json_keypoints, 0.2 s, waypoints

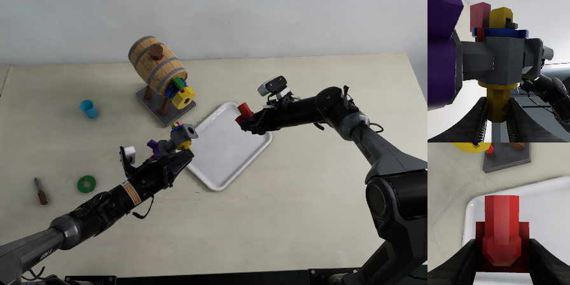R 403 -107 158, 24 70 -68, 63 -64 -43, 46. L 282 54 215, 62 -76 -17, -3 -25 97, 20. Camera 2 -4 857, 44 -1 -90, -3 -100 0
{"right": {"points": [373.6, -190.5, 239.2, 382.2, -85.9, 172.3, 423.8, -128.2, 143.9]}, "left": {"points": [207.0, 145.8, 235.4, 281.2, 49.4, 233.7, 282.4, 59.1, 195.3]}}

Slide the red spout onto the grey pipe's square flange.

{"right": {"points": [352.2, -176.1, 251.9, 364.8, -71.0, 189.5, 396.6, -104.4, 162.5]}, "left": {"points": [206.9, 145.8, 235.4, 281.2, 50.9, 227.9, 282.0, 57.7, 201.0]}}
